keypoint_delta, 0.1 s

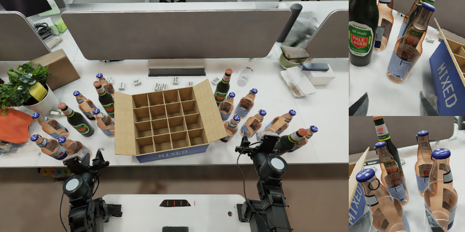R 314 692 294, -2 23 97, 98 17 -2, 56. L -338 738 228, -12 30 95, 91 -34 23, 50. Camera 896, 0 87 48, 100 0 0

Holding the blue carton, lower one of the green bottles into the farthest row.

R504471528479496491470489509 L501487496503500499517510501
